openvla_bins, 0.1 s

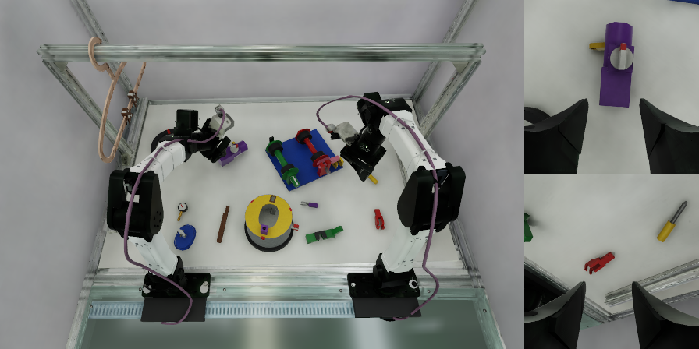R 315 -10 930, -9 50 86, 63 -64 44, 50. L -147 -94 1046, 53 -16 83, 64 72 -27, 54. Camera 969, -4 -51 -86

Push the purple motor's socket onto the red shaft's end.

130 131 126 126 147 154 141 130 133 134 124 127 128 151
